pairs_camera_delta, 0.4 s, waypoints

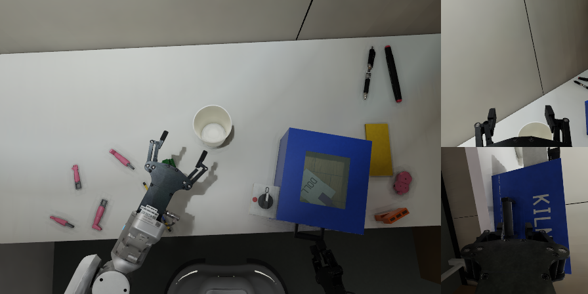R 219 230 773, -25 -84 48, 12 -52 -85, 31. L -68 2 624, 44 -89 12, 89 45 10, 70. Camera 866, -1 -19 -98

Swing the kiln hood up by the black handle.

R: position x=-7 y=+1 z=+13 rotation rx=+1.0 ry=+2.9 rz=-3.1 grip=-1
